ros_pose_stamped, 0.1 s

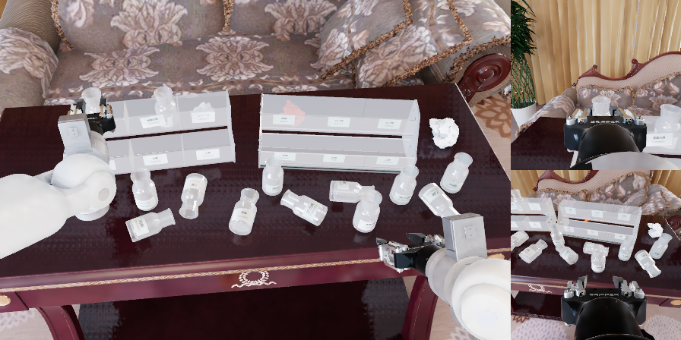R 467 -274 102, 73 13 -67, 17 -99 0, 57. L 784 300 151, 96 17 -21, 18 -98 1, 35. Camera -3 -11 838, 65 -2 -76, -2 -100 1
right_pose: {position: {x: 0.4667, y: -0.2741, z: 0.1018}, orientation: {x: -0.911, y: -0.078, z: -0.404, w: 0.035}}
right_gripper: {position: 0.0570}
left_pose: {position: {x: 0.7843, y: 0.3004, z: 0.1509}, orientation: {x: -0.774, y: -0.073, z: -0.627, w: 0.051}}
left_gripper: {position: 0.0349}

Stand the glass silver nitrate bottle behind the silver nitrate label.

right_pose: {position: {x: 0.4666, y: -0.2741, z: 0.1017}, orientation: {x: -0.911, y: -0.078, z: -0.403, w: 0.036}}
right_gripper: {position: 0.0562}
left_pose: {position: {x: 0.7843, y: 0.3006, z: 0.1383}, orientation: {x: -0.775, y: -0.070, z: -0.626, w: 0.053}}
left_gripper: {position: 0.0000}
